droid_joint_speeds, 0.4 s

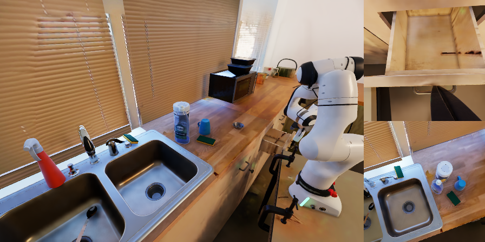R joints -57 28 -24 -135 51 155 -67, 56 -497 114, 16 -4 -99, -21 -98 1, 0. Camera 250 736 855, 48 -73 -49, -84 -54 -1

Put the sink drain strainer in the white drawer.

[0.34, -0.65, -0.35, -0.27, -0.74, -0.12, 0.64, 1.00]
